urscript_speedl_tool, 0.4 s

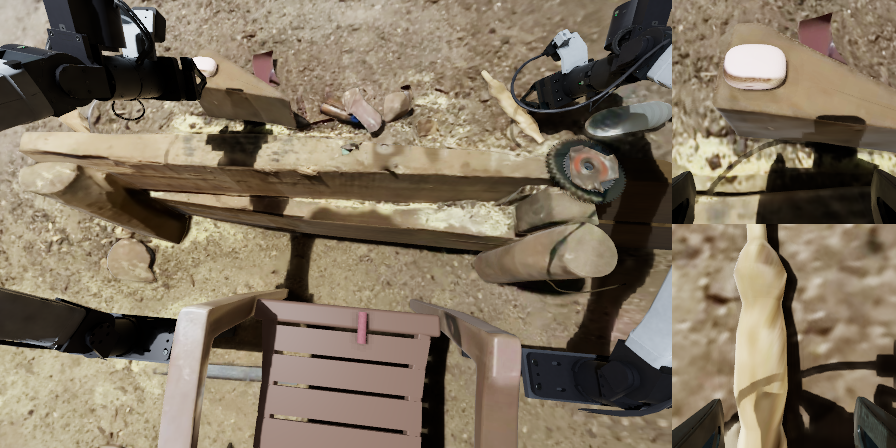R 463 508 510, -15 83 53, 92 -8 39, 64. L -323 383 451, 6 66 75, 100 0 -8, 87. Camera 564, -3 94 35, 100 4 0

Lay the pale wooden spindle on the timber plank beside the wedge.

speedl(in_tool([-0.001, -0.002, 0.000, 0.01, 0.00, 0.00]), a=5) # right
rq_move(85) # right
speedl(in_tool([0.000, 0.000, 0.000, 0.00, 0.00, 0.00]), a=5) # left
rq_move(27) # left
